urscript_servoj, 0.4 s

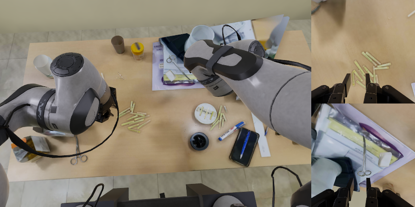R joints 9 16 2 -127 55 168 104, 643 -198 150, 44 28 -85, -56 83 -2, 26. L joints -8 -6 -11 -143 -5 136 -86, 432 154 171, -1 -3 -100, 94 -34 0, 30. Camera 235 -11 839, 31 -2 -95, -6 -100 0
servoj([0.1576, 0.2776, 0.0400, -2.2104, 0.9670, 2.9252, 1.8096]) # right
rq_move(179) # right
servoj([-0.1383, -0.1116, -0.1853, -2.4905, -0.0794, 2.3759, -1.5036]) # left
rq_move(169) # left

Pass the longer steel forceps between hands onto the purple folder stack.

servoj([0.1720, 0.2430, 0.0162, -2.2418, 0.9445, 2.8847, 1.8362]) # right
rq_move(180) # right
